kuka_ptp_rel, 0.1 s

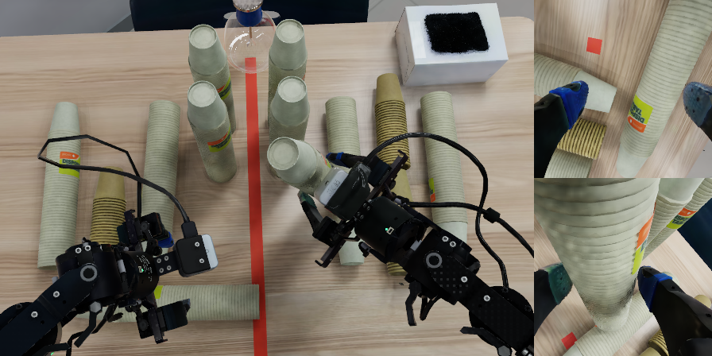R joints 19 52 -51 98 28 4 -9, 336 -87 178, 68 56 -47, 72 -63 29, 51. L joints -24 -47 54 103 -35 -29 57, 231 110 97, 14 -28 -95, -97 -25 -7, 77. Camera 131 -12 818, 31 -2 -95, -5 -100 0

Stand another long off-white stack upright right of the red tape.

R: PTP_REL {A1 -1.79, A2 -3.54, A3 0.10, A4 -2.77, A5 1.26, A6 -1.83, A7 2.76}
R: GRIP(39.7)
L: PTP_REL {A1 -0.73, A2 1.26, A3 2.26, A4 -0.13, A5 0.46, A6 -1.78, A7 2.63}
L: GRIP(78.4)
